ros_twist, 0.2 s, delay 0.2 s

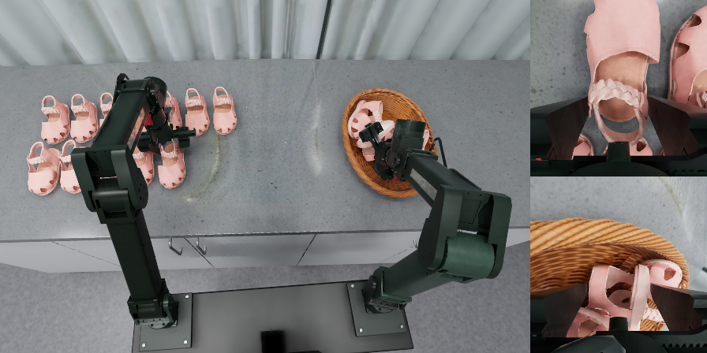R 392 -313 56, 61 3 -79, 69 48 55, 77. L 428 256 41, -3 0 -100, -6 100 0, 59. Camera -23 17 823, 41 -3 -91, -7 -100 0

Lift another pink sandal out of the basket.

right_twist: {linear: {x: 0.002, y: 0.001, z: -0.003}, angular: {x: 0.00, y: 0.01, z: 0.01}}
right_gripper: {position: 0.056}
left_twist: {linear: {x: 0.001, y: 0.000, z: -0.002}, angular: {x: 0.00, y: 0.00, z: 0.00}}
left_gripper: {position: 0.073}
